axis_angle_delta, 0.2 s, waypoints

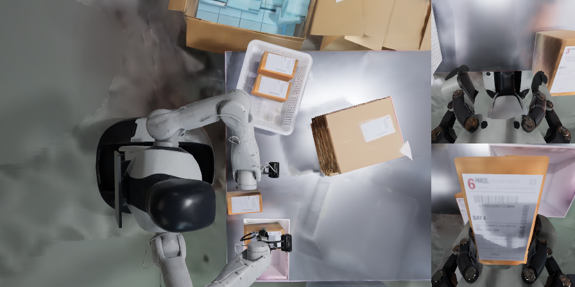R 398 -257 303, 25 1 -97, 2 -100 0, 91. L 361 32 201, 20 -1 -98, -1 -100 1, 98. Camera 185 220 2000, 0 -3 -100, 100 -1 0

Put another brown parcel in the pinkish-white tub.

right position: 0.9 -3.6 0.3; rotation: -0.07 -0.57 -0.82 1.7; gripper: 5.0
left position: -0.6 -3.5 -0.1; rotation: 0.07 -0.74 0.67 0.8; gripper: 9.8
